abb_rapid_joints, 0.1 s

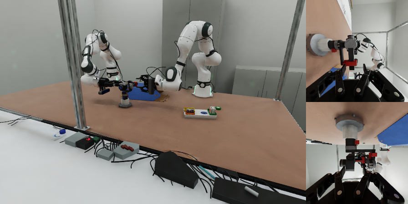R joints 7 47 20 -98 93 110 34, 547 -20 172, -12 99 -3, -99 -12 -1, 65. L joints -7 29 -15 -128 -108 107 70, 472 93 181, 6 -100 -1, -1 -1 100, 65. Camera 1665 804 487, -85 -41 -32, -43 90 0
T_ROB_R: MoveAbsJ [7.0,47.0,19.6,-98.4,93.2,110.3,33.7], vmax, fine, tool0;
T_ROB_R: g_MoveTo 65.1;
T_ROB_L: MoveAbsJ [-7.5,29.2,-15.2,-127.5,-108.3,107.1,70.1], vmax, fine, tool0;
T_ROB_L: g_MoveTo 65.0;

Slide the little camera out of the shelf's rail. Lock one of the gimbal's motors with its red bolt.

T_ROB_R: MoveAbsJ [7.0,49.7,20.1,-95.5,95.0,110.1,33.4], vmax, fine, tool0;
T_ROB_R: g_MoveTo 64.9;
T_ROB_L: MoveAbsJ [-8.0,31.9,-15.4,-125.1,-110.3,107.8,70.8], vmax, fine, tool0;
T_ROB_L: g_MoveTo 65.1;
